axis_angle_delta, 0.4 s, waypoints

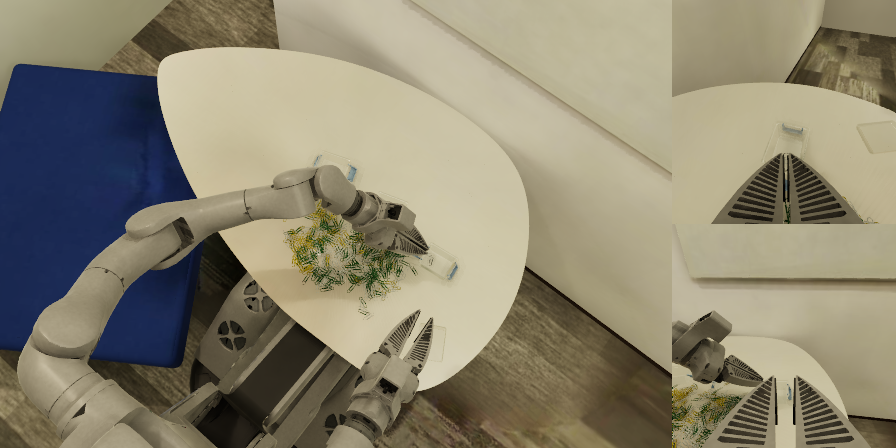R 450 -173 251, 91 11 -41, 12 -99 1, 20. L 613 -80 80, 27 -65 -71, -92 -38 1, 3. Camera 231 -139 1383, 22 18 -96, 64 -77 0

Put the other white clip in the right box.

right position: 0.0 0.0 0.0; rotation: -0.70 0.00 0.71 0.1; gripper: 2.0
left position: 1.3 -3.3 -0.1; rotation: 0.20 0.06 -0.98 3.8; gripper: 0.4
